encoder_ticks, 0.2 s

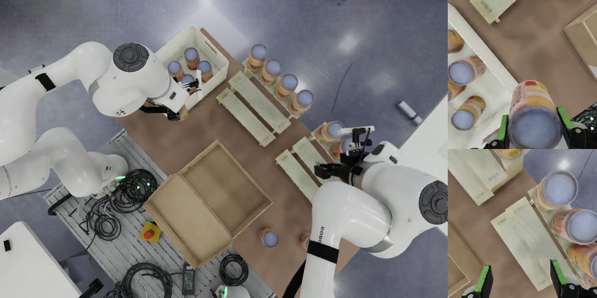R joints 16 2 1 -96 10 111 -38, 594 -182 319, 14 21 -97, 82 -57 -1, 75. L joints -8 -35 -5 -140 -4 111 22, 385 304 239, 6 -5 -100, -51 -86 1, 64. Camera 323 12 1033, 10 9 -99, 72 -70 1
2234,2072,2062,951,2158,3315,1616,75,1953,1650,1990,459,1997,3316,2300,64

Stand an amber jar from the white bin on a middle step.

2234,2072,2062,951,2158,3315,1616,75,1942,1658,1939,398,1971,3394,2215,43
